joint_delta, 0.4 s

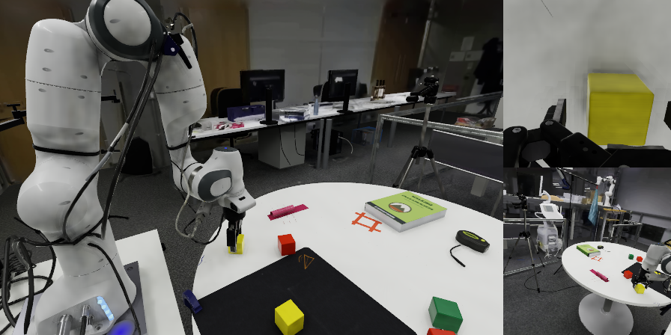R joints 0 15 5 -157 -15 174 53, 390 56 24, 0 0 -100, 58 82 0, 90. Camera 133 -577 584, 42 82 -38, 88 -47 -3

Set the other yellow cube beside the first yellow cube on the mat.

R500503500503500500500496
